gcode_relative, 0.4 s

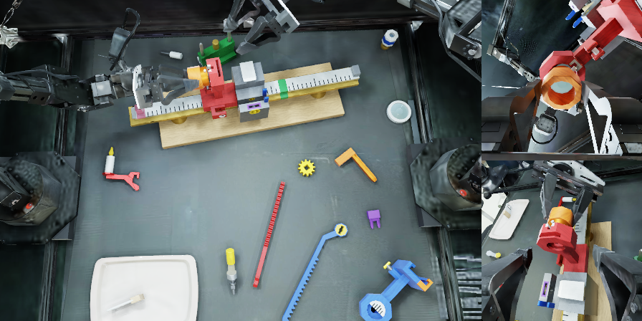R 251 11 236, -46 78 -42, 87 31 -39, 65. L 195 98 184, 16 -99 1, 71 11 -70, 41. Camera -171 13 885, 27 -1 -96, -3 -100 0

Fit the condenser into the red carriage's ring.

T2 G91 G1 X1.0 Y-9.6 Z-1.1 A0.0 B0.1 C-0.4 S0.0
